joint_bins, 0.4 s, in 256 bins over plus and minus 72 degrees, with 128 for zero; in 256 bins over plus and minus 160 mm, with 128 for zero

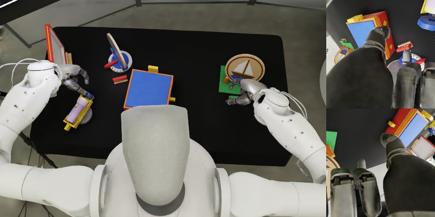R joints 91 -91 -13 120 -69 10 -21, 391 -270 174, 0 46 -89, -95 29 15, 52, tips -48 -66 201, -45 -128 202, -22 -79 98, -2 -81 91, 17 -86 81. L joints 82 -82 4 104 -69 38 -16, 403 318 189, -29 -32 -90, 92 17 -35, 47, tips -47 69 197, -46 126 198, -24 80 97, -4 80 92, 15 86 82. Camera -12 -11 1218, 31 1 -95, 3 -100 0

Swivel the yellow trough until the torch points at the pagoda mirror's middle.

done
